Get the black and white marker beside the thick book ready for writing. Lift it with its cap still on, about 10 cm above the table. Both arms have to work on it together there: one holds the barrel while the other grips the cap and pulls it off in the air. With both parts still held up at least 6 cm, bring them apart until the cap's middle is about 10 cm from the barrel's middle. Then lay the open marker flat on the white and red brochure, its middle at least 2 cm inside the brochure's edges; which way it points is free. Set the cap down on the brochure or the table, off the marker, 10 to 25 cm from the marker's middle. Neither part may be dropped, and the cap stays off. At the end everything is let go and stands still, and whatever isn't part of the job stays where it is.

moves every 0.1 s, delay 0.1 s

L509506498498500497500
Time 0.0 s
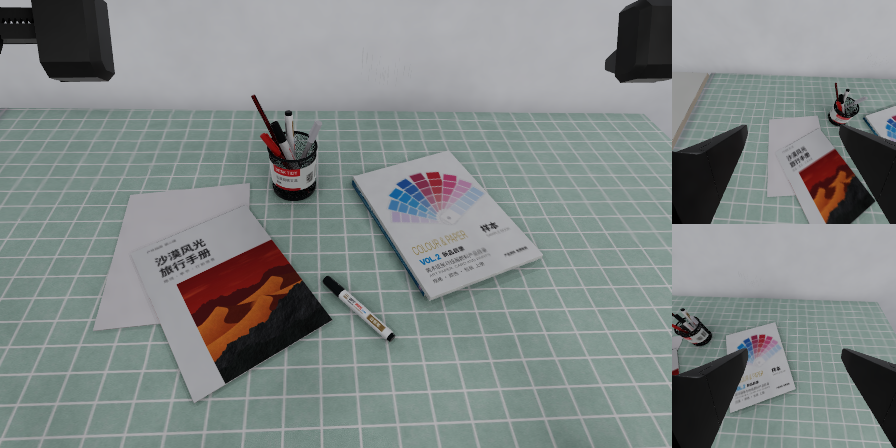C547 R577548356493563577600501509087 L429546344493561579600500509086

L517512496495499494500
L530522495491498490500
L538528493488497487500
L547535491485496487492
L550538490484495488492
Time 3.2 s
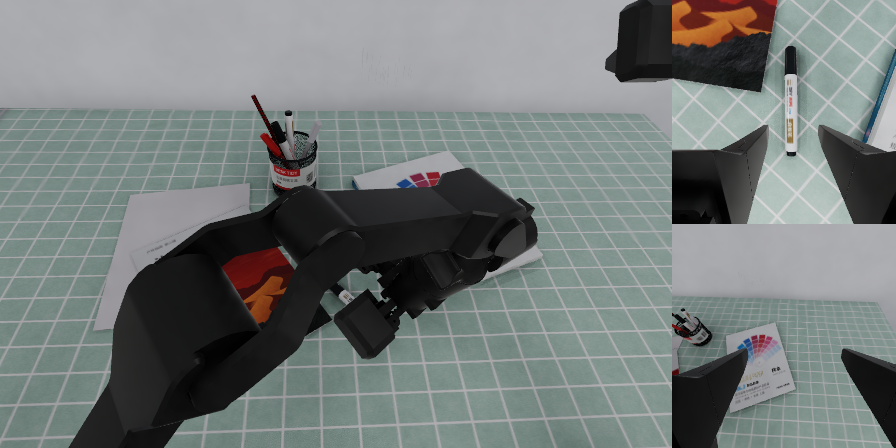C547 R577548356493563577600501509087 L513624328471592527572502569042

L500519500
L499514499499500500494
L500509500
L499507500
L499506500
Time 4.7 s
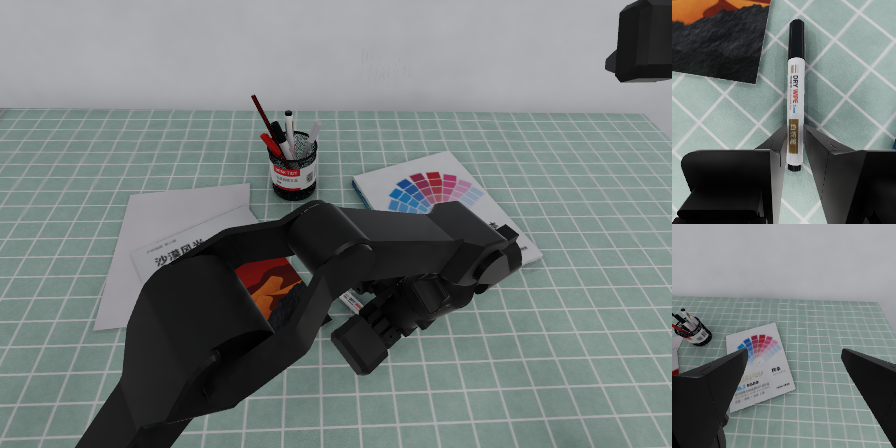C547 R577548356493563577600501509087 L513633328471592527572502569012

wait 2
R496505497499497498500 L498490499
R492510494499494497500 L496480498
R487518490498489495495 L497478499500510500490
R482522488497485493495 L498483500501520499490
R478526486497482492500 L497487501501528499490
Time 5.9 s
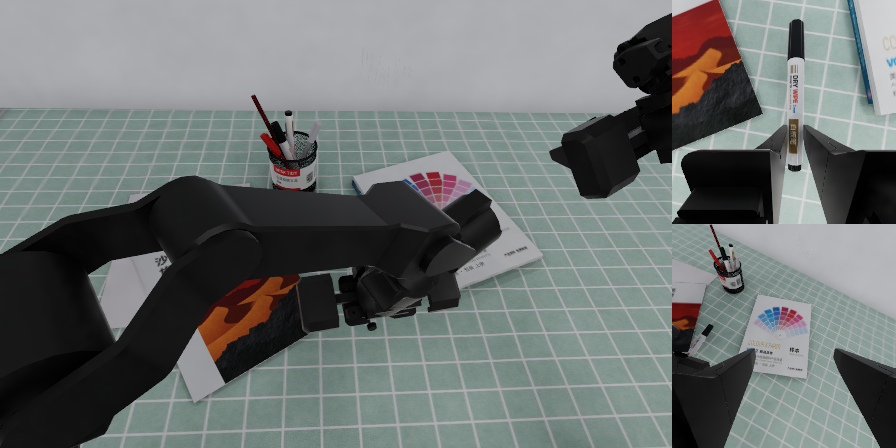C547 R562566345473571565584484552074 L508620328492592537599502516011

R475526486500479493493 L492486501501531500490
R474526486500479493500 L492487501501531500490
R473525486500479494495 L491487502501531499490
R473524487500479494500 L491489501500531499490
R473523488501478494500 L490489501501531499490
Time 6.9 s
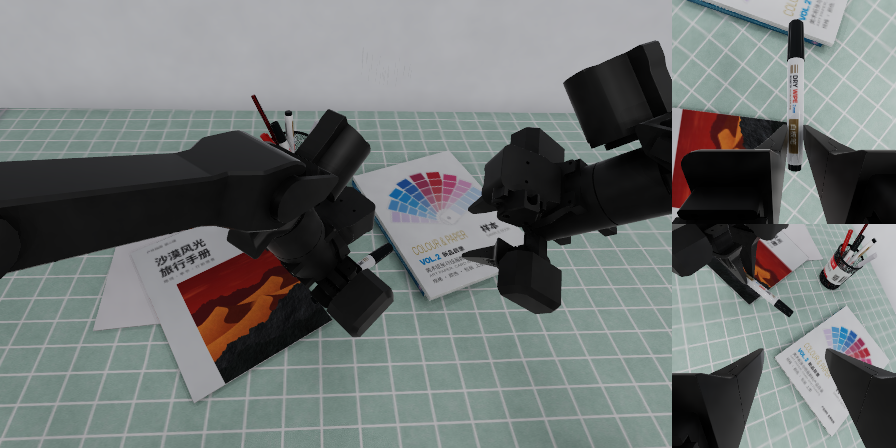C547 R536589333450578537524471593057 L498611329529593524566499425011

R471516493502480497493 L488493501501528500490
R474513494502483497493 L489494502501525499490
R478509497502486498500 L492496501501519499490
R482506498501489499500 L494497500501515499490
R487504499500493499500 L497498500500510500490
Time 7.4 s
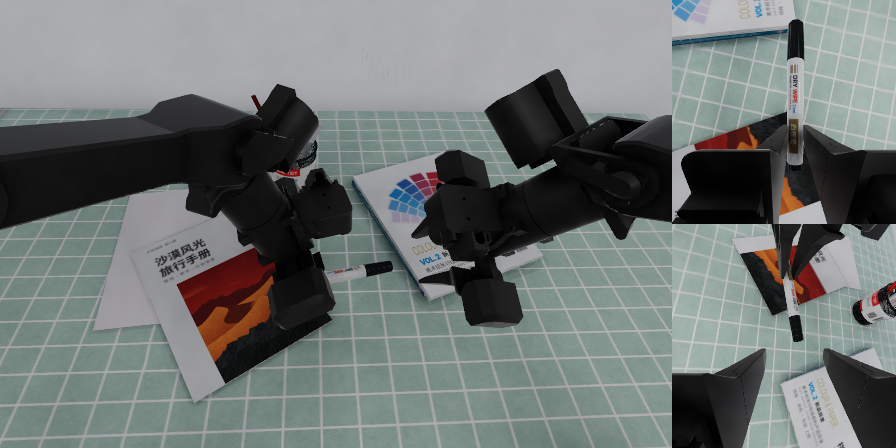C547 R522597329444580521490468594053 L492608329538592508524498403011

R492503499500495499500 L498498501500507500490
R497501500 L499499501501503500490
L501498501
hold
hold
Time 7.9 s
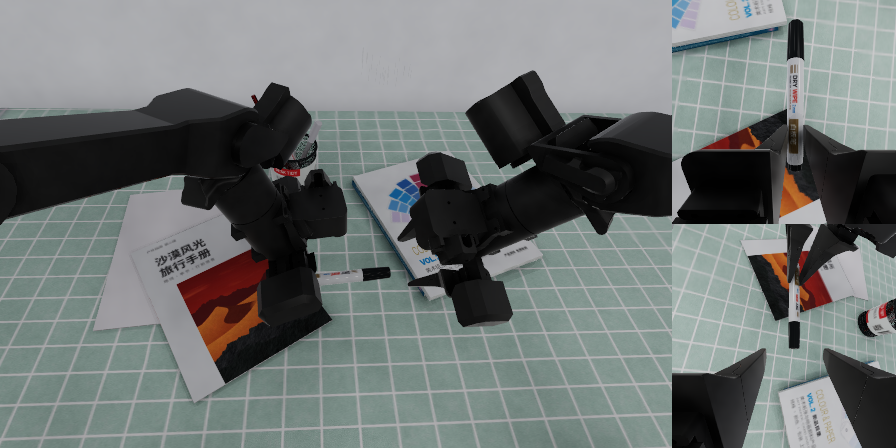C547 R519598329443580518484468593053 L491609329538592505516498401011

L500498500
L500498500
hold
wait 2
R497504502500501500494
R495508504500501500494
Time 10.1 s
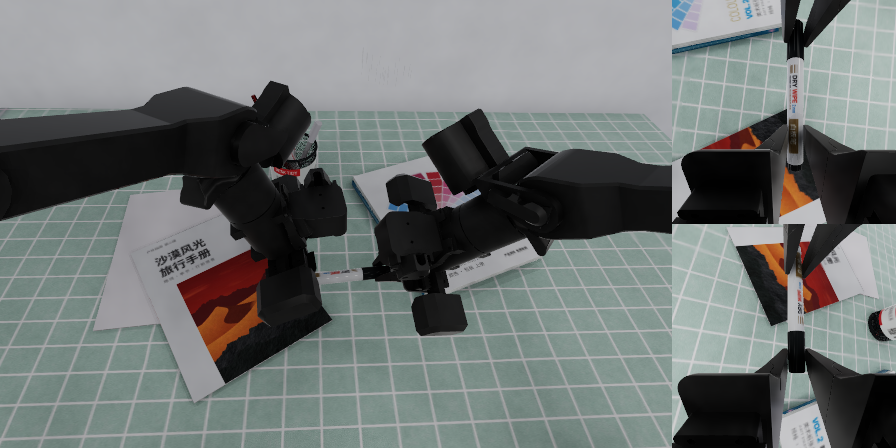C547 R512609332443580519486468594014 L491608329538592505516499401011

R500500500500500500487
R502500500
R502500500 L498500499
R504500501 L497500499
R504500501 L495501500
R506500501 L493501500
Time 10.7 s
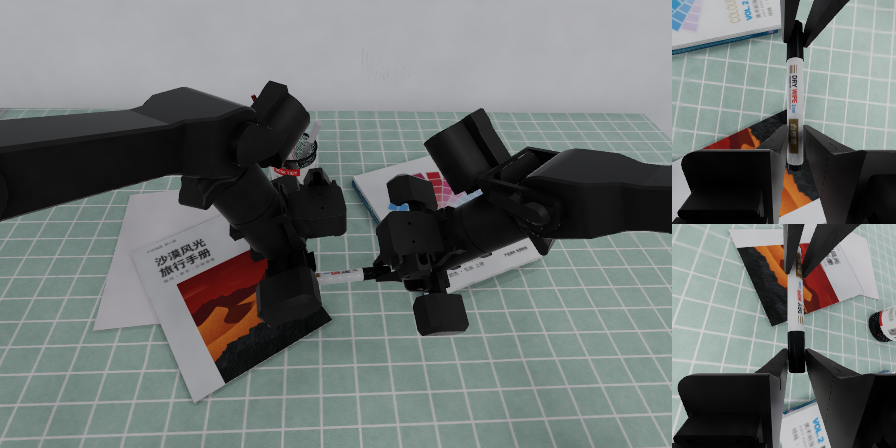C547 R512608332443580518485468594014 L491608329539592505516499401011

R507500501 L492501499
R509502501 L491501500
R510502502 L489502500
R506500501 L494500500
R504499500 L495500500
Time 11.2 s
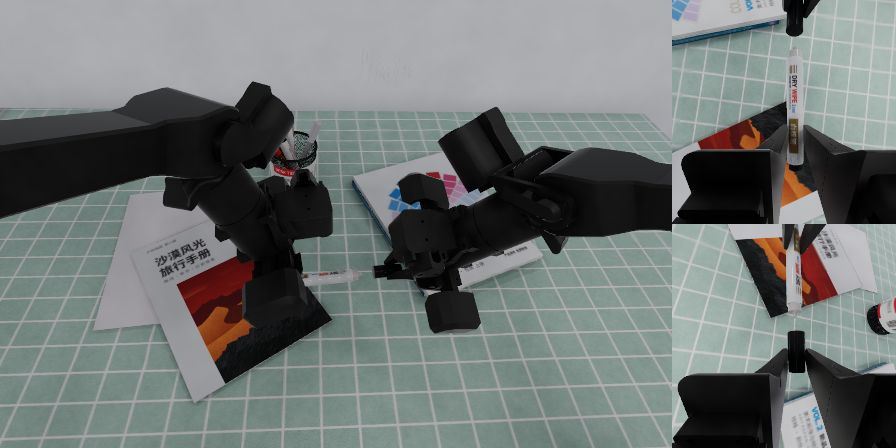C547 R516609333443580519486468594014 L487608329539592505516499401011

R503500499 L497500500
R502500500 L498501499
hold
hold
hold
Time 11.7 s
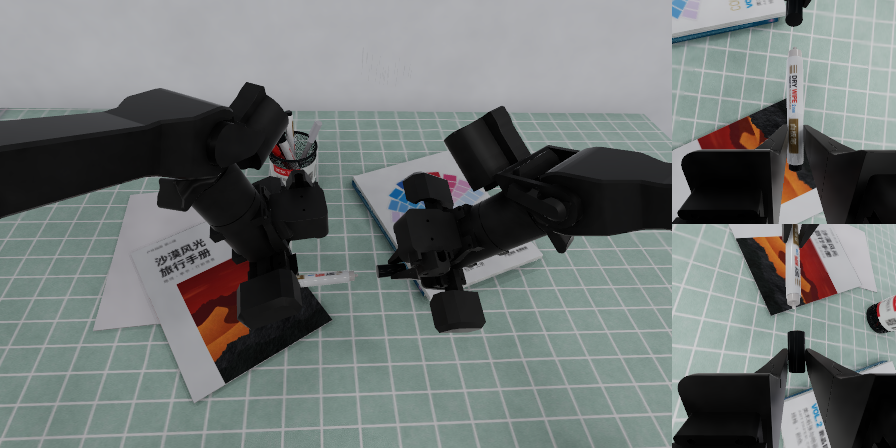C547 R517609333443580519486468594014 L486608328539592505516499401011

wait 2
R495500503498502500490 L491500503500498500490
R490500507496505501490 L482500505500495500490
R484505513492508501490 L469502508499490500490
R479508516489510500490 L461504510499488500490
R478516517487512500490 L453509512500485500490
R478522516486514500490 L450513512500484500490
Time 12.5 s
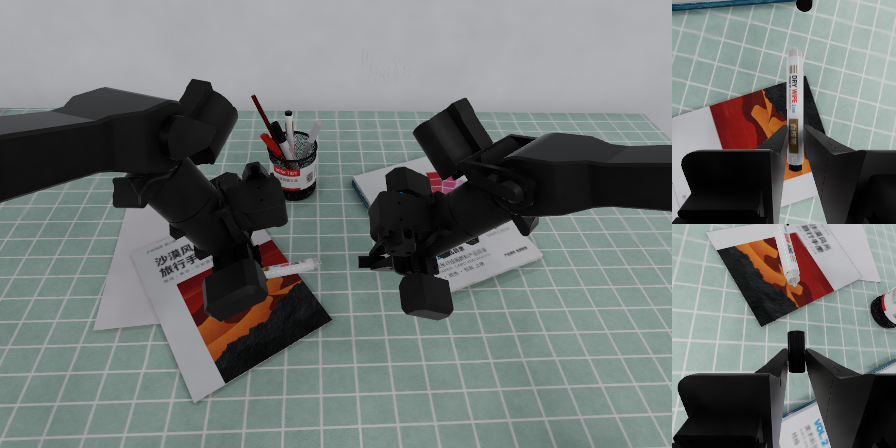C547 R510611338445582516497479598014 L472609332538592510530498405011

R483530513486515500490 L451522512500483500490
R488532510487515500490 L454528512500483500490
R493530505490512500490 L468534508500487499490
R495527503493509500490 L479535506500491500490
R497520502497504500490 L490530502499496500490
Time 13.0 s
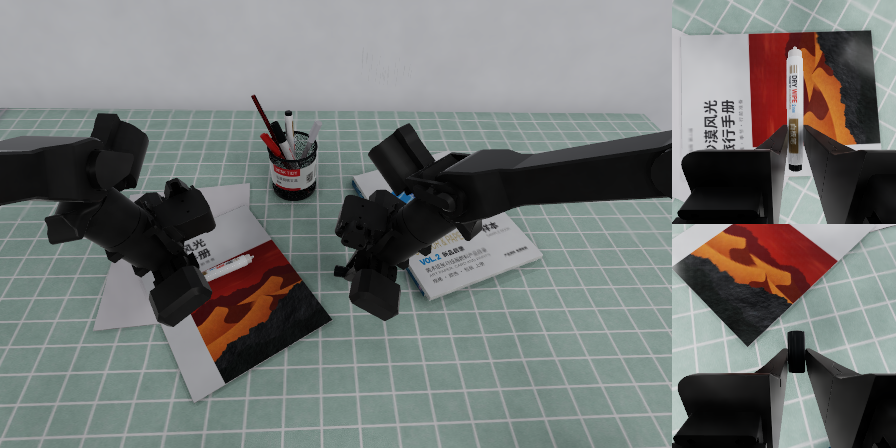C547 R503625343448585511521500598014 L451621337534592520554498416011

R500516501 L495523501
R500511500 L498516500
R501509500 L500511500
R501507500 L500506500
R500505500 L500505500
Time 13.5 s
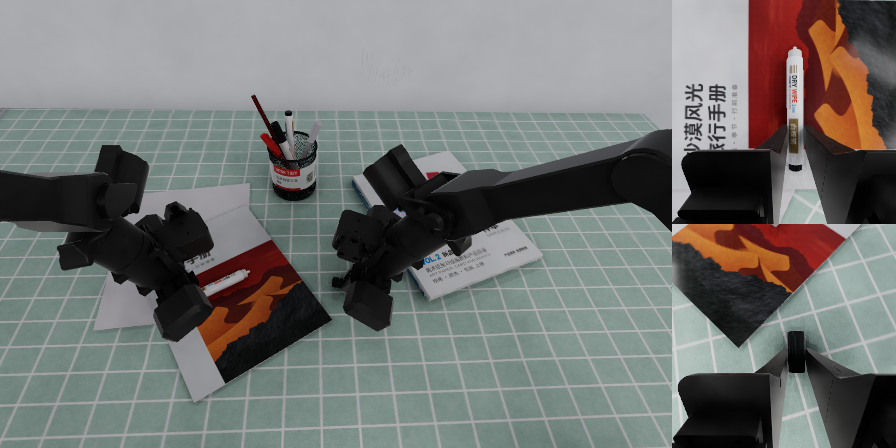C547 R503632343449585511523502597014 L449630337534592520556498417011

R500503500 L500502500
hold
hold
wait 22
R501499500500500500528 L499500500500499500530
R500498500500500500528 L500499500500500500530
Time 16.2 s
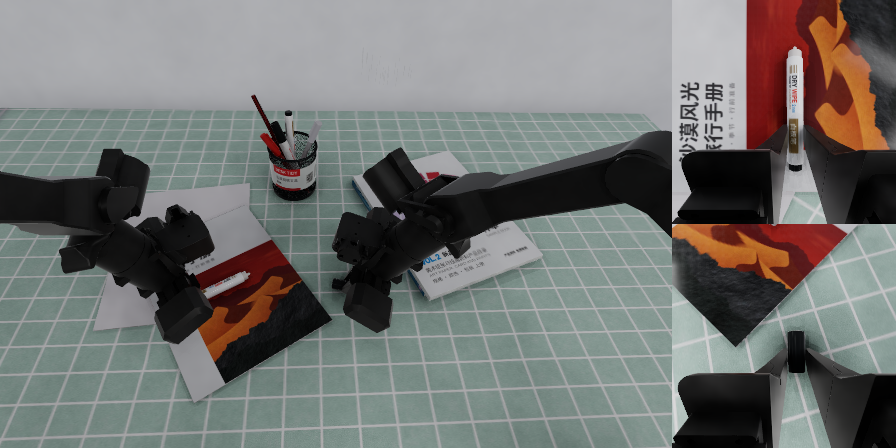C547 R503633343449585511523502597013 L449631337534592520556498417011

R500497500500500500524 L500498499500500500526
R500497500 L500496501
R500488500 L500489500
R499481499 L500481500
R499473499 L500473500
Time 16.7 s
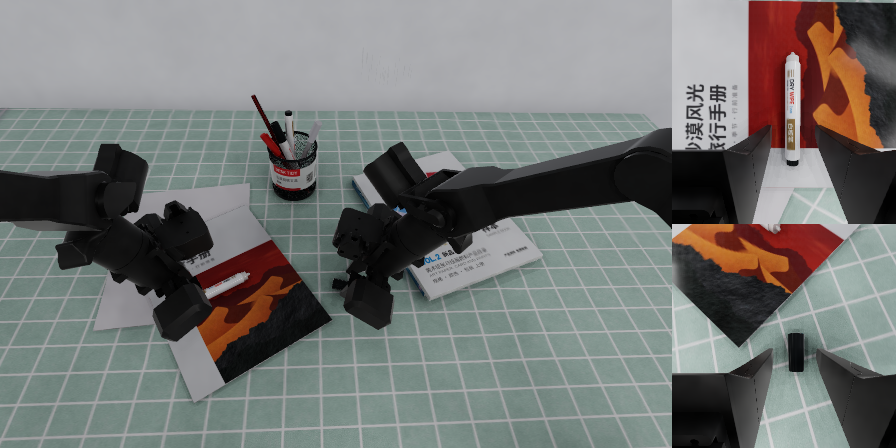C547 R503631343449585511523502597040 L449630337534592520556498417040

R500470500 L500469501
R500471500 L500471501
R500476500 L500475500
R500484500 L500484500
R500490499 L500490500
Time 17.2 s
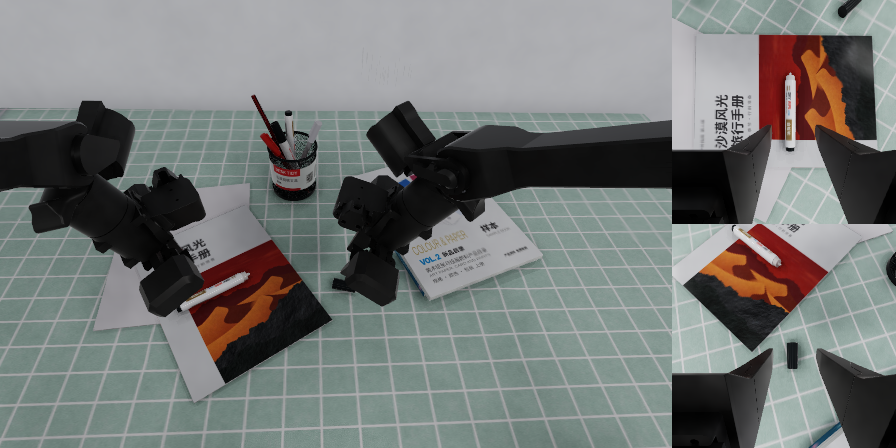C547 R503618344449585511523502597040 L449616337534592520556498417040

R500497498 L500496500
R499498500 L499498501
hold
hold
hold
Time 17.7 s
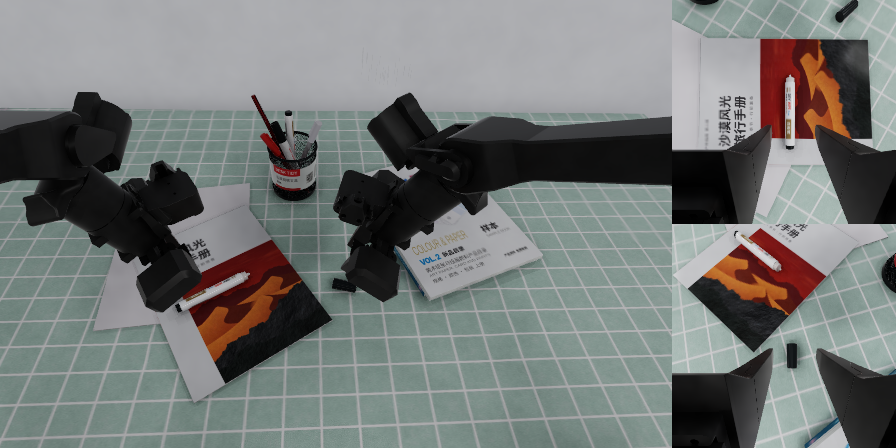C547 R503615344449585511523501597040 L449614337534592520556498417040

hold
hold
hold
hold
hold
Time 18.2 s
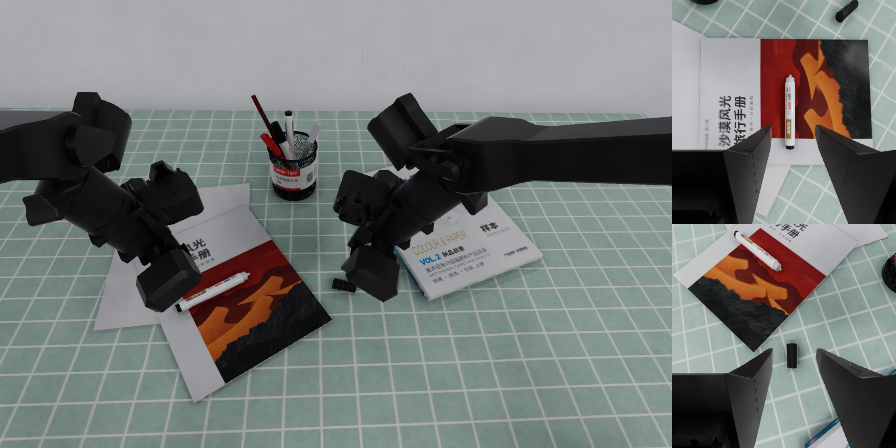C547 R503615344449585511523501597040 L449614337534592520556498417040

hold
hold
hold
hold
hold
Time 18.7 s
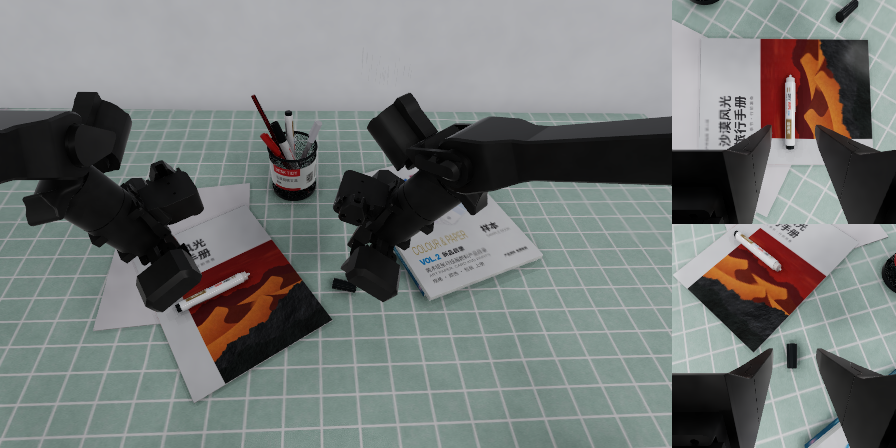C547 R503615344449585511523501597040 L449614337534592520556498417040

done
